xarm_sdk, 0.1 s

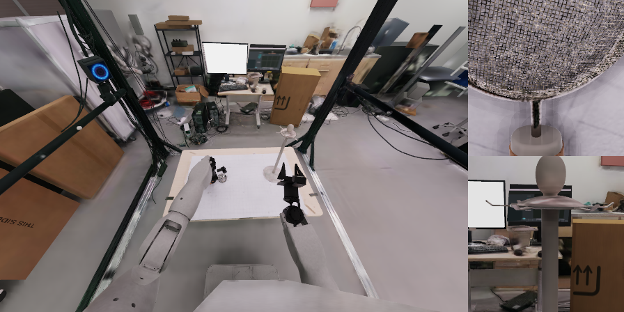R 521 -202 338, 95 -13 29, -13 -99 0, 51. L 627 205 17, 0 1 -100, -92 -39 0, 22. Base. Camera 161 57 825, 65 0 -76, 0 -100 0
right.set_servo_cartesian([521.1, -201.7, 338.3, 0.0, -73.3, 172.3])
right.set_gripper_position(485)
left.set_servo_cartesian([627.3, 204.7, 16.8, -180.0, 0.3, -67.0])
left.set_gripper_position(205)
base.move(0.0, 0.0, 0.0)

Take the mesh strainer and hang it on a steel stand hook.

right.set_servo_cartesian([521.1, -201.8, 338.1, 0.0, -73.3, 172.3])
right.set_gripper_position(496)
left.set_servo_cartesian([627.6, 205.3, 19.3, -179.8, 0.4, -67.0])
left.set_gripper_position(0)
base.move(-0.1, 0.0, 0.0)
